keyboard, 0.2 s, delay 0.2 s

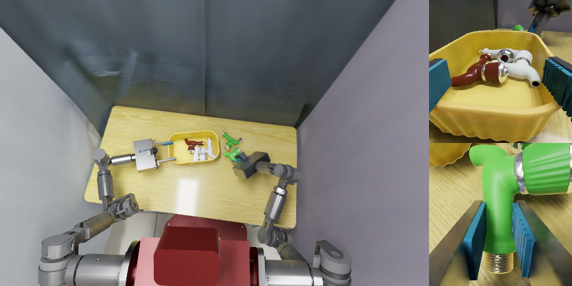R 114 1083 362, -45 81 39, 79 15 60, 19. L -192 1051 402, 96 13 24, 25 0 -97, 74. Camera 1124, 1 92 39, 100 -1 0

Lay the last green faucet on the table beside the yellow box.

R> d1 f5 x19 L> a1 w1
